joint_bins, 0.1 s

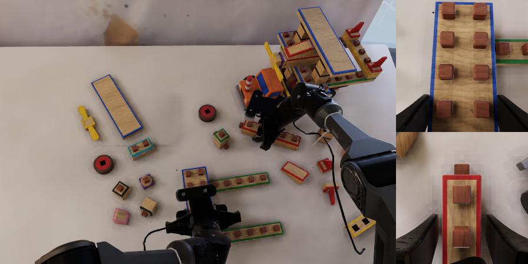R joints 15 132 -98 24 52 -69, 464 -127 17, 12 33 -94, 93 -37 -1, 45. L joints -68 103 -51 50 44 -114, 230 41 44, 55 7 -83, 14 -99 0, 63. Camera 10 47 845, 48 0 -88, -1 -100 0

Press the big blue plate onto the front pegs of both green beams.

128 128 128 128 128 128 119 129 128 127 124 127 132 59
